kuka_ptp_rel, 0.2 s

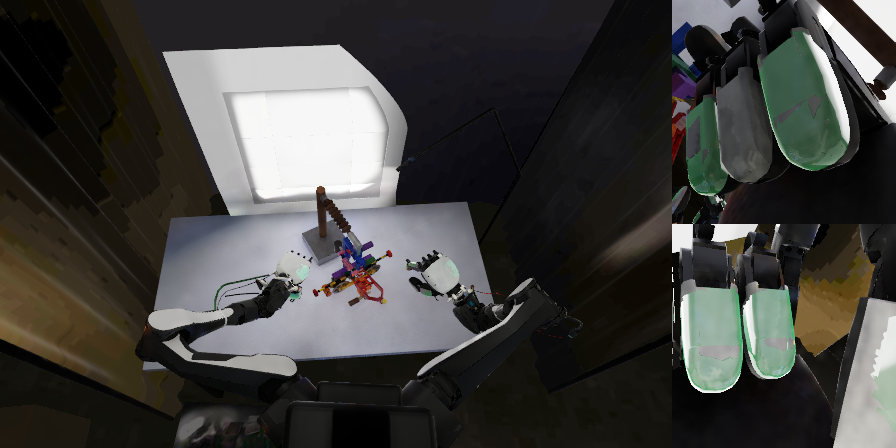R joints -77 -38 46 -1 100 -59, 361 -170 226, 1 90 -44, -58 -35 -73, 24, tips 45 102 73, 49 52 78, 24 79 11, 36 79 -5, 51 78 -21. L joints 38 -29 26 -49 -32 114, 352 175 170, 9 -36 -93, 95 -26 19, 49, tips 19 -113 69, 21 -37 73, 16 -78 7, 32 -76 -5, 50 -74 -17. Camera -192 45 1306, 56 2 -83, 3 -100 0

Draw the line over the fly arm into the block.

R: PTP_REL {A1 -0.53, A2 1.02, A3 0.04, A4 0.30, A5 -0.02, A6 1.03}
R: GRIP(30.0)
L: GRIP(54.9)
